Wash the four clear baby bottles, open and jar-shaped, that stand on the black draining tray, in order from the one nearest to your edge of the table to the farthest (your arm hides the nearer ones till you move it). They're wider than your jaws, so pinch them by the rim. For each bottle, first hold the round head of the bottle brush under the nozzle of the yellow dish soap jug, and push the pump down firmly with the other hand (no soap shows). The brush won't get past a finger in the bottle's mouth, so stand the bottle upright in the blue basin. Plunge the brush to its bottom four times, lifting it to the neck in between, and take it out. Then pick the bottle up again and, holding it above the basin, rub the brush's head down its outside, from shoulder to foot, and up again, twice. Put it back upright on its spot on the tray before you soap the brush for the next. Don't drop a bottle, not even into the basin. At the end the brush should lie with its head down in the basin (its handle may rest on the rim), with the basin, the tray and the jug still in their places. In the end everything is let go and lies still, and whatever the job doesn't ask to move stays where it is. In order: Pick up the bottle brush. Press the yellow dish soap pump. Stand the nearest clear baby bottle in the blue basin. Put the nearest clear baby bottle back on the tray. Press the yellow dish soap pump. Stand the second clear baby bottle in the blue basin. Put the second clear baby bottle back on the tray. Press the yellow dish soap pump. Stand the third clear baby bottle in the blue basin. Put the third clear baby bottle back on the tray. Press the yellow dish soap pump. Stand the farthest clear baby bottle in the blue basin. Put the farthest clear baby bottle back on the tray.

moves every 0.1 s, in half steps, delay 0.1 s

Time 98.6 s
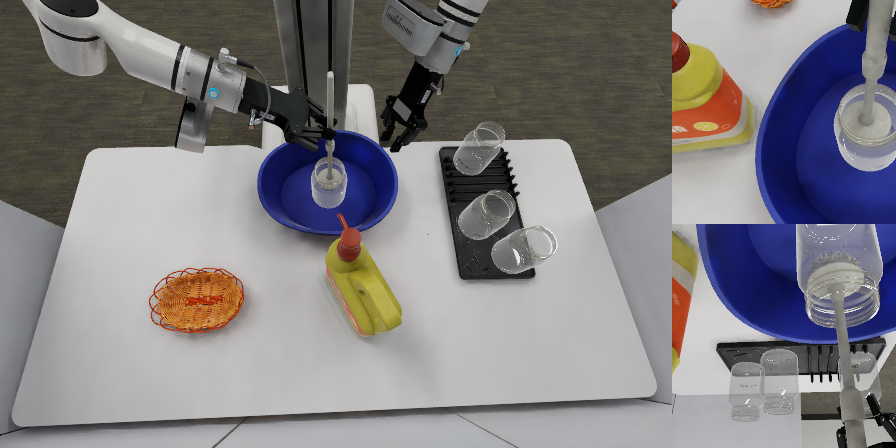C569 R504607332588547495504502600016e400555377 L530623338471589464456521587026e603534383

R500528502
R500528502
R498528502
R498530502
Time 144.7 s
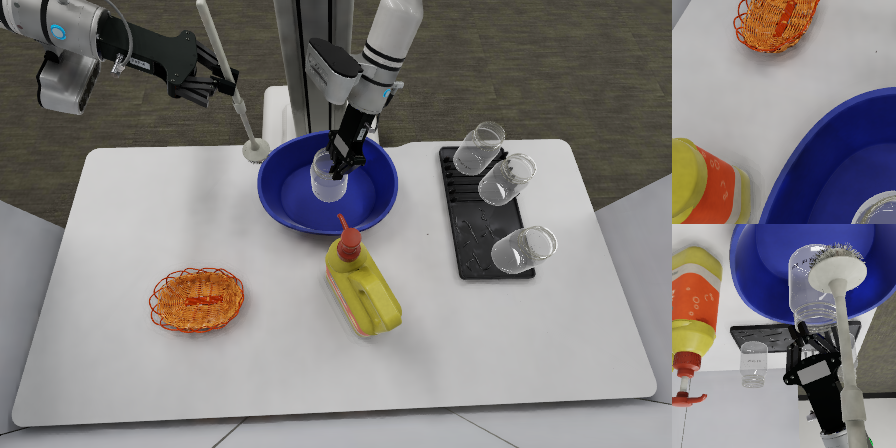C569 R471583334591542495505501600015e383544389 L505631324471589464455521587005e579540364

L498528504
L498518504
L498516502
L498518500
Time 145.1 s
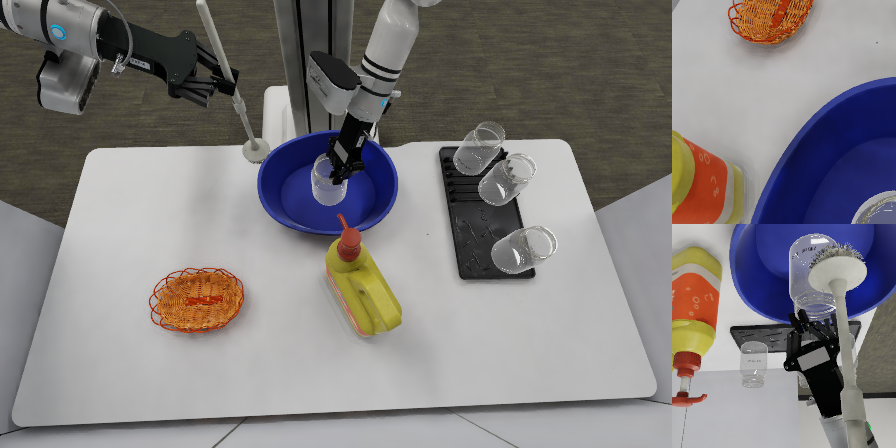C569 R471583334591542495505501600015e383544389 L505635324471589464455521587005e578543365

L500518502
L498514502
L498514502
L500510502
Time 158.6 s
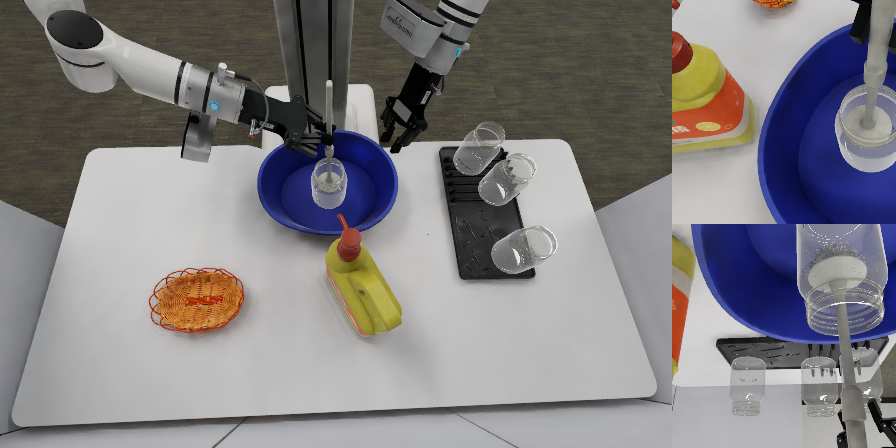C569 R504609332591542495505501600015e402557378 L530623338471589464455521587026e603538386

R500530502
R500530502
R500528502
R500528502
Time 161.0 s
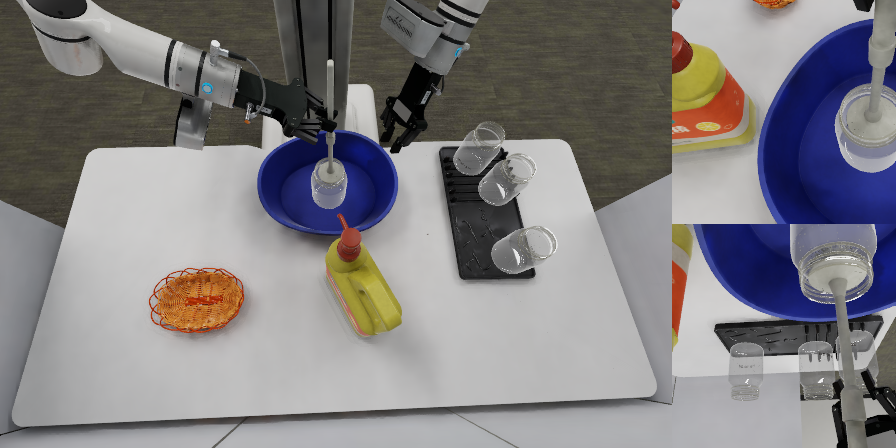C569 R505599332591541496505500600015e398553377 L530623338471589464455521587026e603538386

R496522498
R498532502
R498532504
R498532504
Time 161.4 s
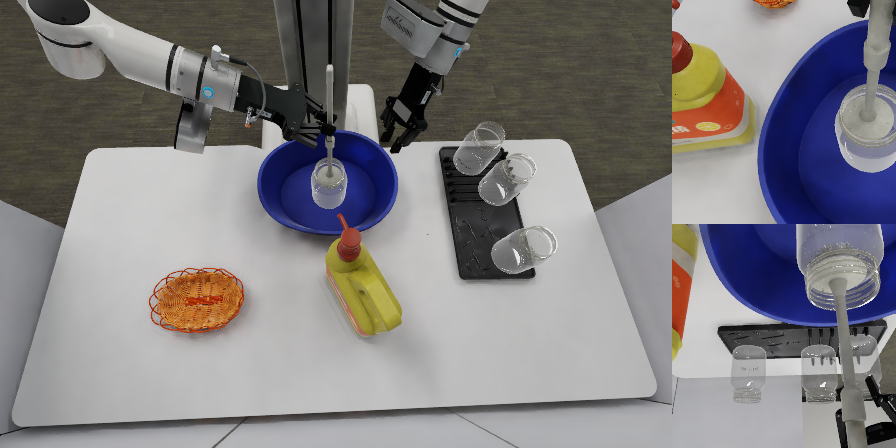C569 R505603332591541495505501600015e399555378 L530623338471589464455521587026e603538386

R498532502
R500532504
R500528502
R500526502
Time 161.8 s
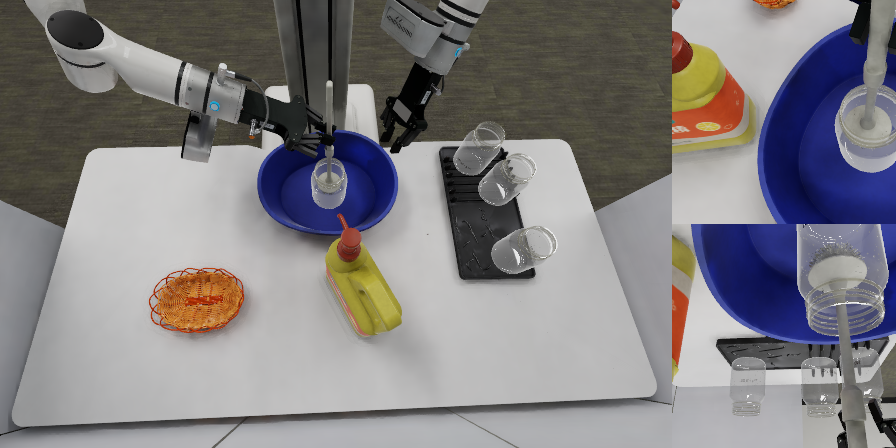C569 R505609332591542495505501600015e402558378 L530623338471589464455521587026e603538386

R498528502
R500530504
R500530504
R500530502
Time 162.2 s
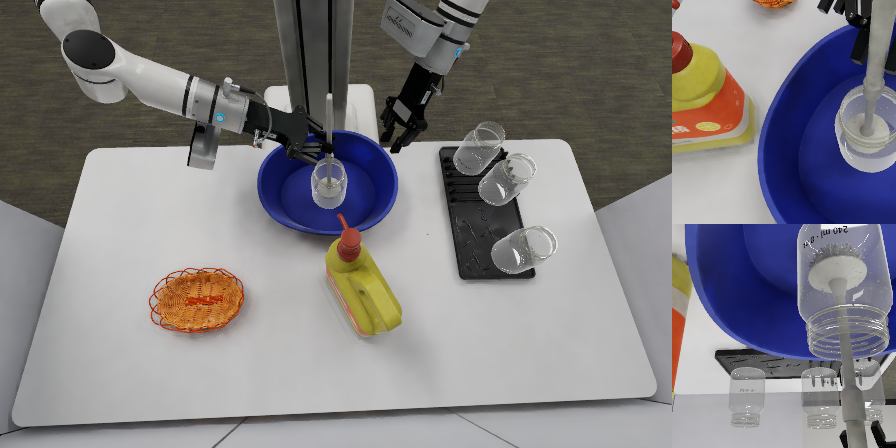C569 R504616332591542495505501600015e406560379 L530623338471589464455521587026e603538386

R498530502
R500528502
R502516502
R502504502
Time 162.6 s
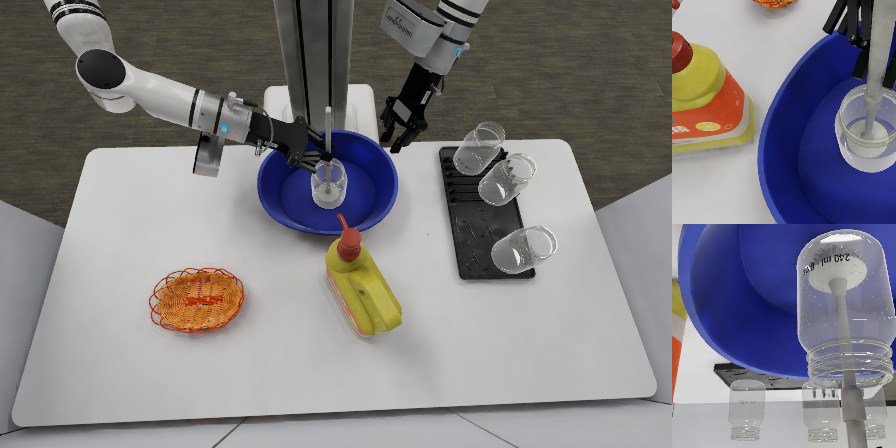C569 R504620332591541495505501600015e408562379 L530623338471589464455521587026e603538386

R500490502
R500478502
R496474500
R492476500
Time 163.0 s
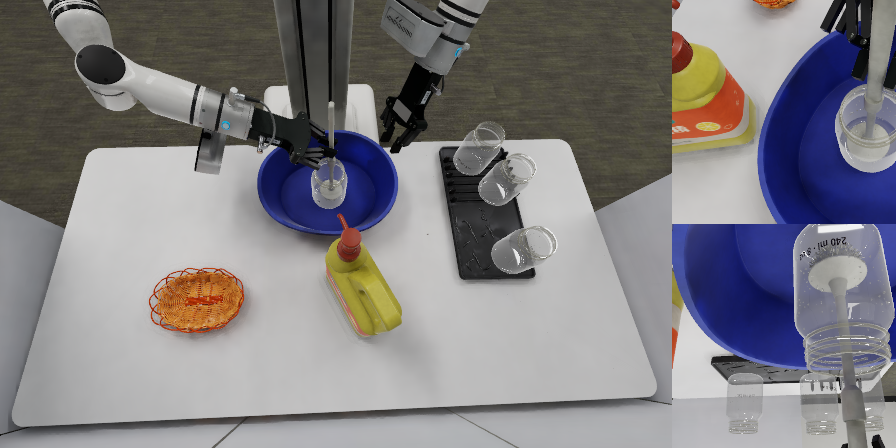C569 R505616332591541496505500600015e406561379 L530623338471589464455521587026e603538386

R492476500
R494476500
R494474500
R492474498
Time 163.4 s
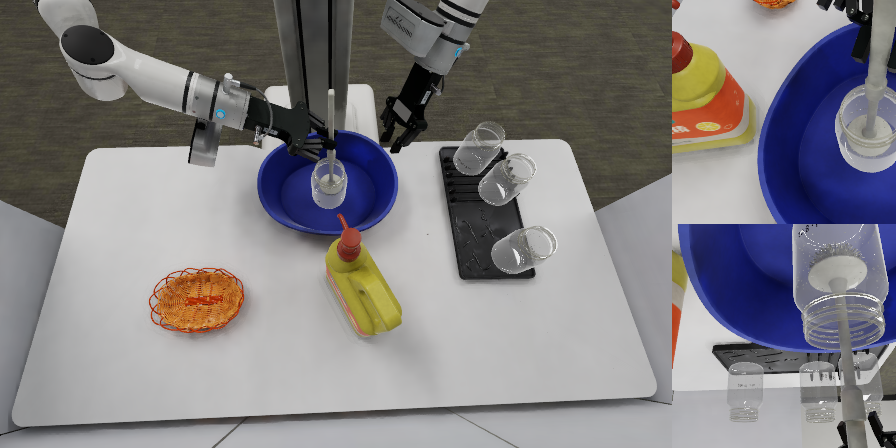C569 R505610332591541496505500600015e403558378 L530623338471589464455521587026e603538386

R492476498
R494476498
R496474500
R496474500
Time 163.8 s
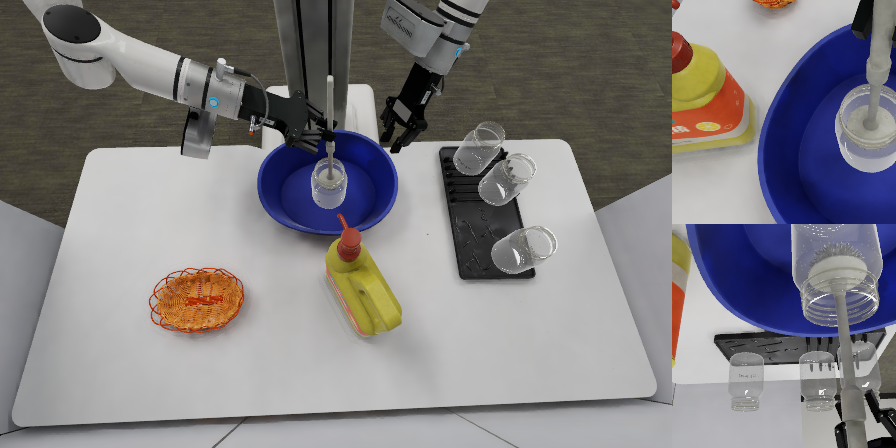C569 R505604332591541495505500600015e400556378 L530623338471589464455521587026e603538386

R496474500
R496474498
R496472498
R496472498
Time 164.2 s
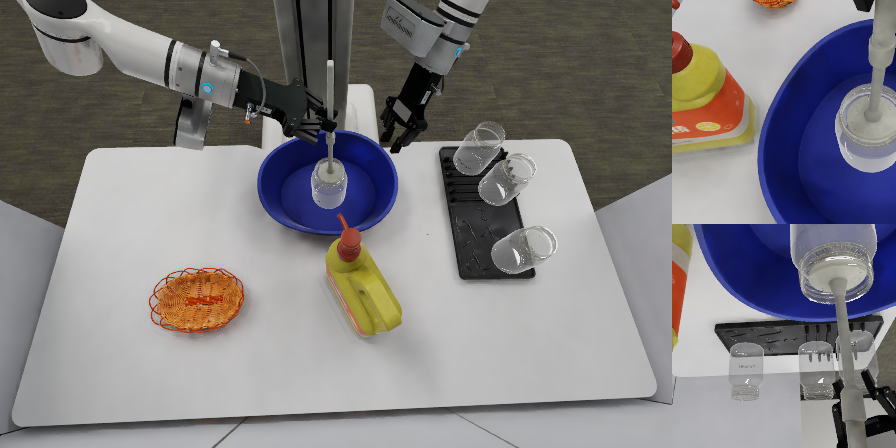C569 R505599332591541496505500600015e397553377 L530623338471589464455521587026e603538386

R496472498
R496472498
R496472498
R496472496
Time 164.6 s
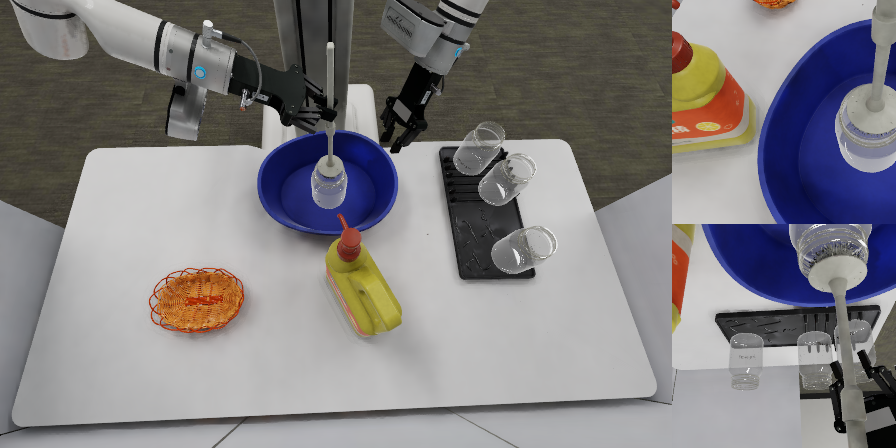C569 R505593332591541496505500600015e395549376 L530623338471589464455521587026e603538386

R496472496
R496472498
R496472498
R498482498
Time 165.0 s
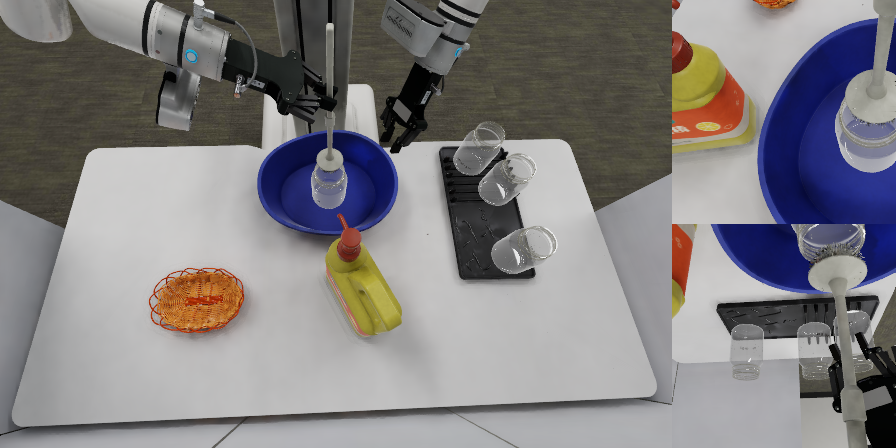C569 R505587332591541496505500600015e394546375 L530623338471589464455521587026e603538386

R498494498
hold
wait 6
R492494516498496498490e492502510
R472474557490484494490e475510541
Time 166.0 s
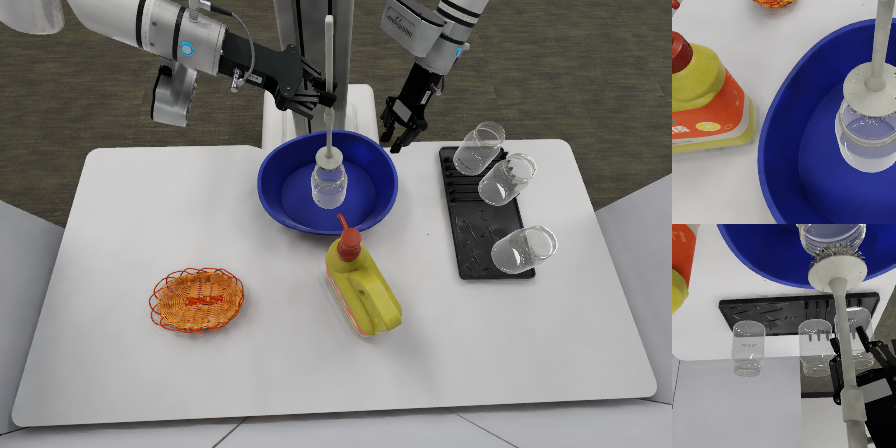C569 R504585333591541496504502600015e391546378 L530623338471589464455521587026e603538386

R447458605478472489490e458518577
R429458628472468489490e453516599
R429468620474472491490e461510597
R450482583482482496490e476504567
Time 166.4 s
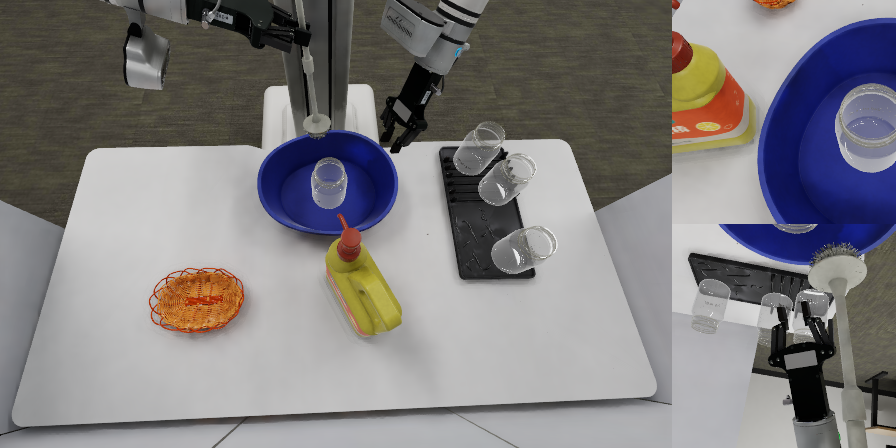C569 R492576356594534509483522596015e386548390 L530623338471589464455521587026e603538386

R479496537494494500490e491502532
R494500508
hold
hold
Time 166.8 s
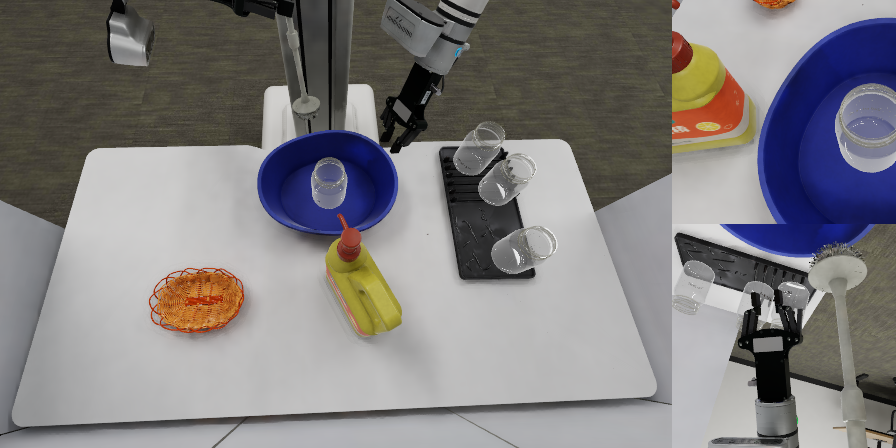C569 R490575360593534511480525595015e383548396 L530623338471589464455521587026e602538384

hold
L478506483e482510482
L425516450e438532438
L378520437e394540409
L381512459e404530427
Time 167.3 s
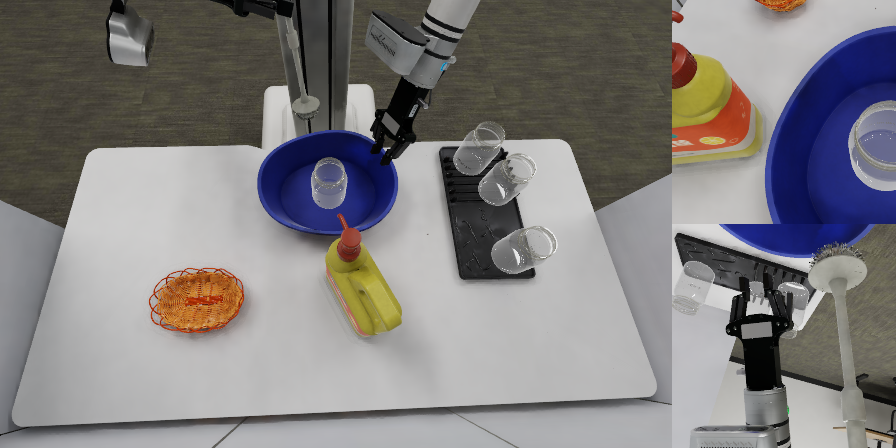C569 R489575360593534511480525595015e383548396 L519626329472589464454521586026e595542378

L436504486e451512467
L484502498
hold
hold
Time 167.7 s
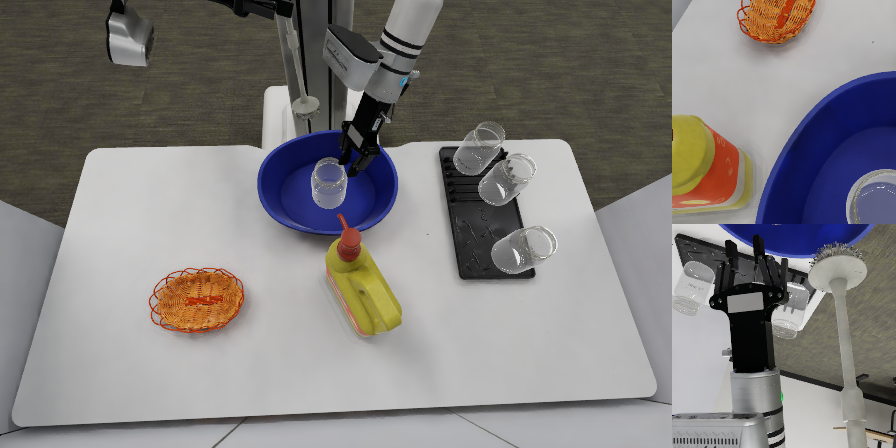C569 R489575360593534511480525595015e383548396 L511627328471589464455521587026e585545371

hold
L492506496
L482514492
L476516491
L474516491
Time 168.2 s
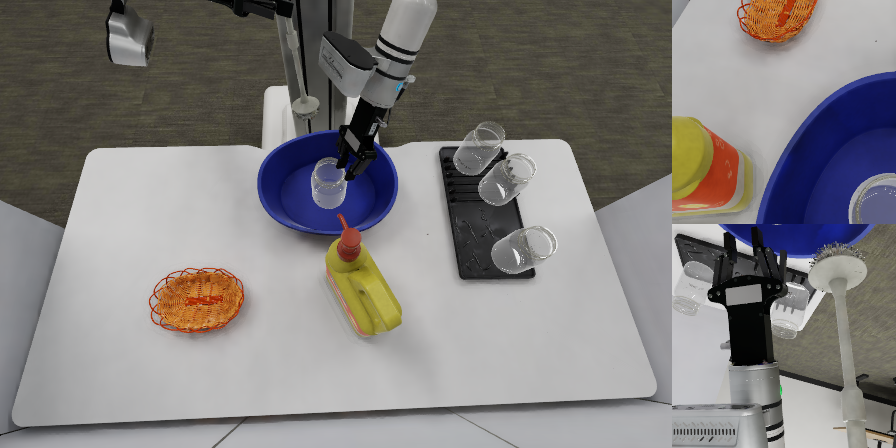C569 R489575360593534511480525595015e383548396 L508629326471589464455521587026e583546370

L480518491
L484522494
L490526498
L494528500
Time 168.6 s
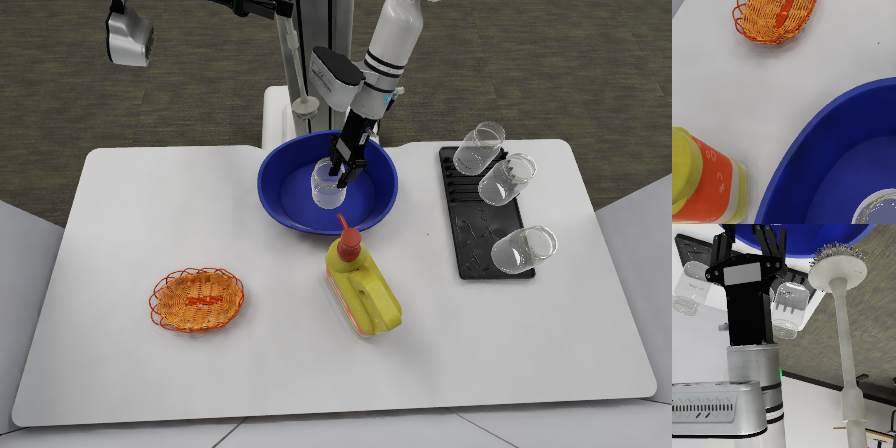C569 R489575360593534511480525595015e383548396 L505634325471589464455521587026e579548370

L498526502
L500524502
L498514502500502500473
L498504502500502500473
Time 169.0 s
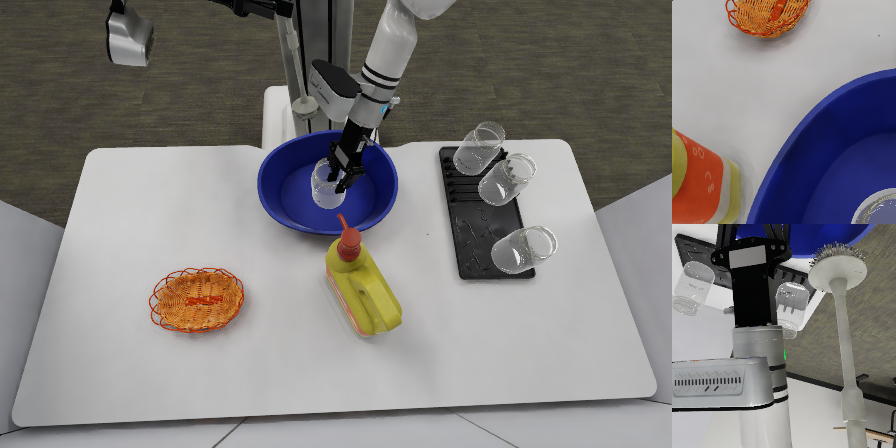C569 R489575360593534511480525595015e383548396 L505638325471589464455521587015e578550371

L498500500500500500485
L500500500500500500494
L500500500500500500494
L500500500500500500494
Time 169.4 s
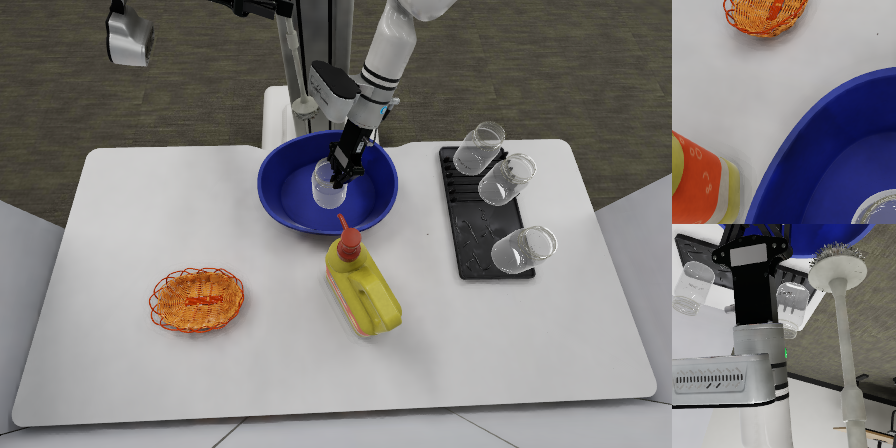C569 R489575360593534511480525595015e383548396 L505638325471589464456521587006e578550371

L500488500
L500478500
L500472498
L502472498
L500472496
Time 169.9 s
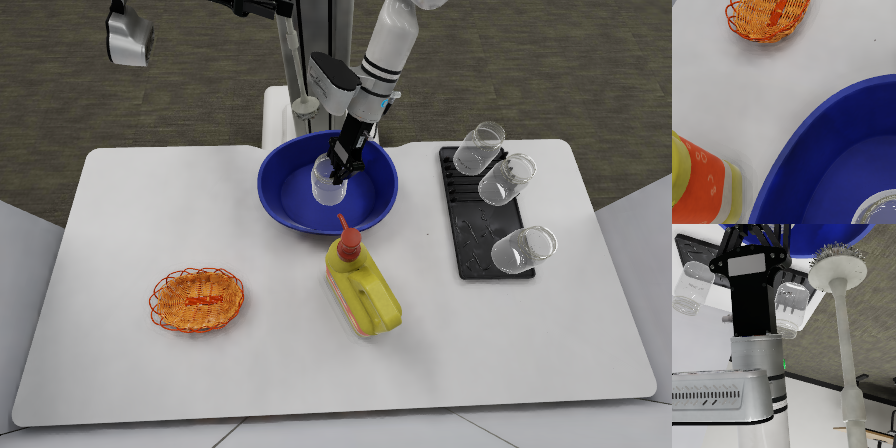C569 R489575360593534511480525595015e383548396 L505634325471589464456521587006e579548370

L500470496
L500470498
L502472498
L502472498
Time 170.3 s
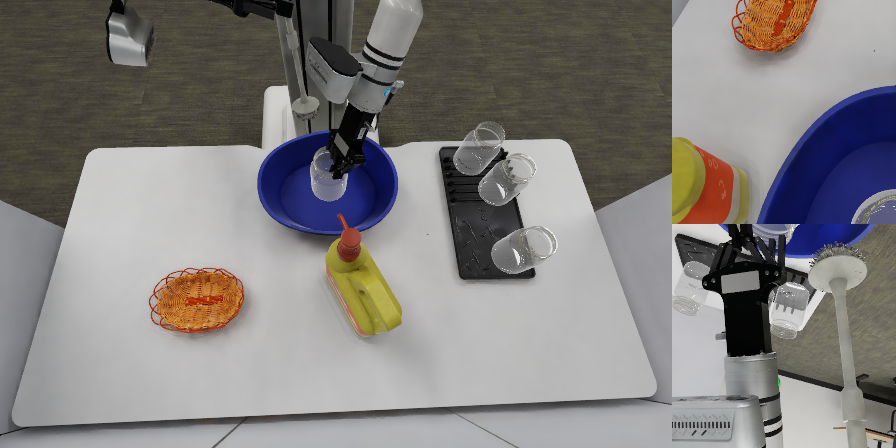C569 R489575360593534511480525595015e383548396 L505628325471589464456521587006e580546368

L502472498
L500472498
L500472498
L500470496
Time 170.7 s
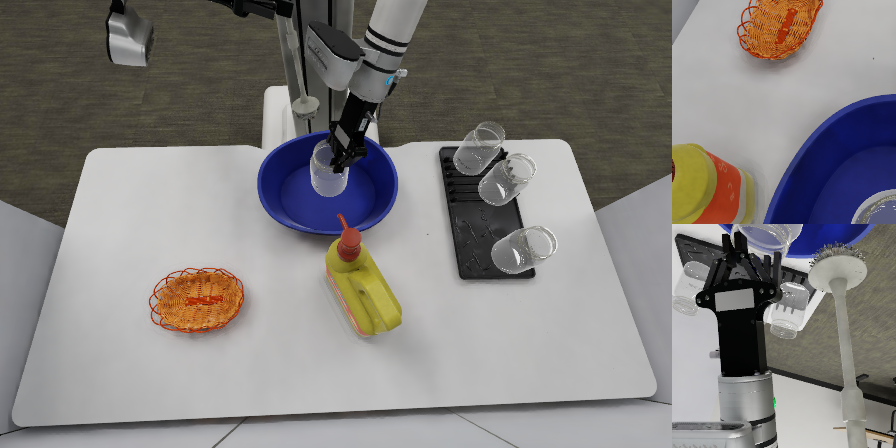C569 R489575360593534511480525595015e383548396 L505623325471589464456521587006e580543367

L502470496
L502472498
L502472498
L500472498
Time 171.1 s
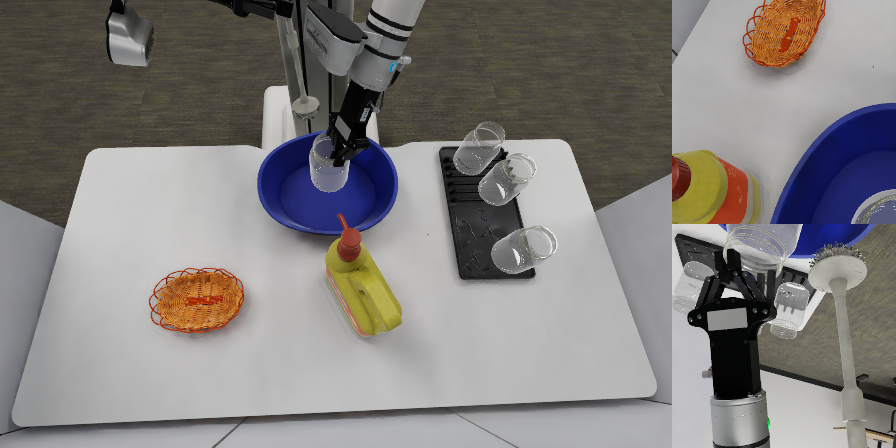C569 R489575360593534511480525595015e383548396 L505617325471589464456521587006e581540365

L500470498
L500472498
L502472498
L502482498
